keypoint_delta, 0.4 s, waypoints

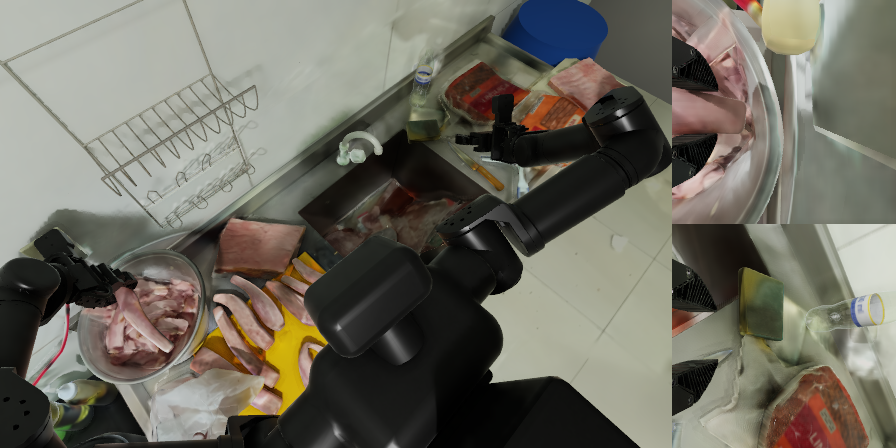R 423 890 774, -19 69 70, 98 8 19, 42. L -530 844 247, -19 96 19, 71 0 71, 38. Camera 1033, 0 89 46, 100 0 0

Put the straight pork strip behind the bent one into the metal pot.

R500500500495500499504501500 L500524500475501473529501526
